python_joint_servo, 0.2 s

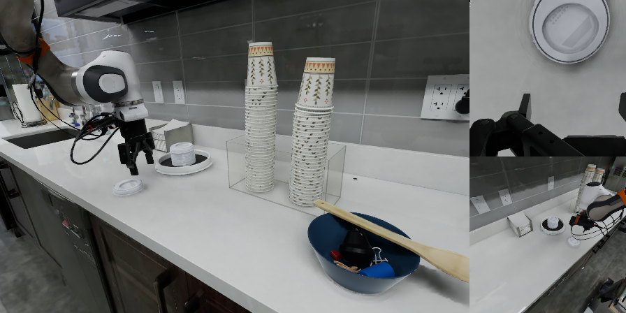R joints 37 9 -26 -131 1 142 76, 520 100 73, 1 -3 -100, 90 43 0, 88. Camera 130 -571 358, 75 57 -34, 59 -80 -5
arm.servo_j([0.646, 0.165, -0.447, -2.291, 0.023, 2.475, 1.319])
arm.gripper.move(0.088)

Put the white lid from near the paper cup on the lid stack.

arm.servo_j([0.646, 0.170, -0.446, -2.294, 0.026, 2.481, 1.322])
